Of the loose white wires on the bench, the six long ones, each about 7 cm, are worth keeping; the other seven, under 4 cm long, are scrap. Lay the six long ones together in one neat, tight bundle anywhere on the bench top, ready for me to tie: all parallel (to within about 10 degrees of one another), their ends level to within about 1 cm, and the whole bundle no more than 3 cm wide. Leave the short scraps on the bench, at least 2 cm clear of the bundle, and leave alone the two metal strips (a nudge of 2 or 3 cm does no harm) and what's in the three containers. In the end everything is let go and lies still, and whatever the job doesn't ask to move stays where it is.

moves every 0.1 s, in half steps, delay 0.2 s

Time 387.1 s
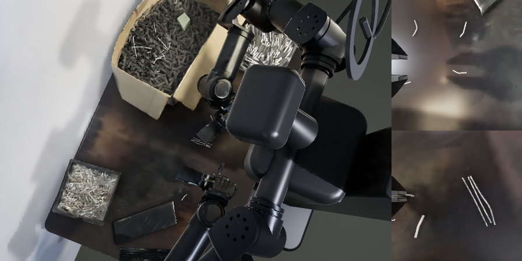C581 R528839308500600500435500576002e549758374 L515827250499600500538500593021e479738180

hold
R493494495499508498499
R486490489499518498499
R478494486500530500499
R481498483500538500499
R477502480500540500499
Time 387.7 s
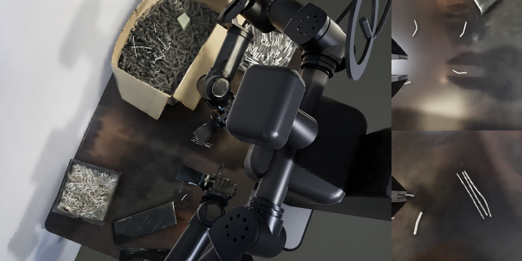C581 R526838307500600500442500581002e550759374 L515827250499600500538500593021e479738180

R473502475499540498499
R472502474499538498499
R475502476499532498499
R484502481499524498499e490500494
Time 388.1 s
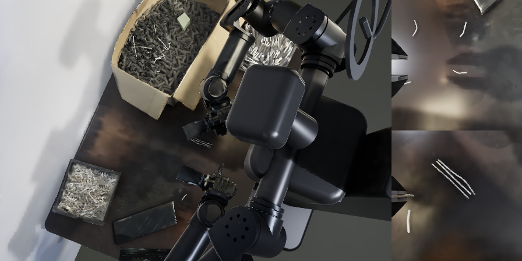C581 R519838303500600500470499595002e551761372 L515827250499600500538500593021e479738180

R486504485500528500499e497500499
R487504491501534502499
R497502493500522500499
R502502490497520499499
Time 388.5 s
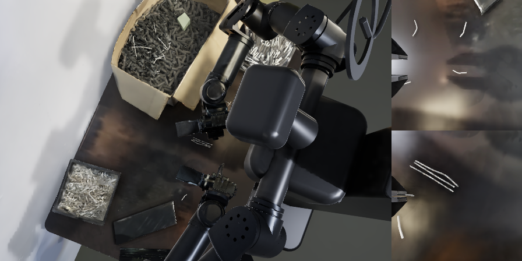C581 R515838300499600501492499600002e551762370 L515827250499600500538500593021e479738180

R497504493499524498499e503500501
R497504493499526498499e501500502
R496504495500530500499
R497504495500536500499
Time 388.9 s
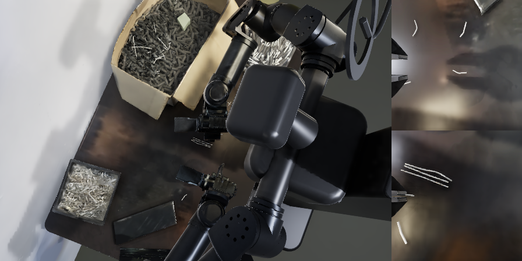C581 R514839299500600500506500600002e553764369 L515827250499600500538500593021e479738180

R505508496499532498499
R506508495499524498499
R505504497499512498499e501500502
R505502496e495496504
